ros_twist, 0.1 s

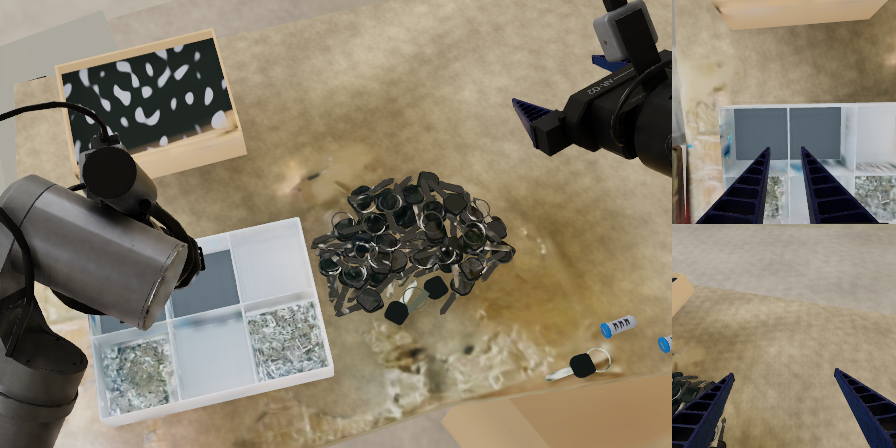R 538 -313 125, 78 23 -58, 27 -96 -1, 103. L 462 146 72, 31 -2 -95, -5 -100 0, 32. Camera 158 36 854, 36 -10 -93, -27 -96 0

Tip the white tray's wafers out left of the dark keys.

right_twist: {linear: {x: 0.000, y: 0.000, z: 0.000}, angular: {x: 0.00, y: 0.00, z: 0.00}}
right_gripper: {position: 0.103}
left_twist: {linear: {x: 0.014, y: 0.005, z: -0.014}, angular: {x: 0.06, y: 0.07, z: 0.04}}
left_gripper: {position: 0.032}
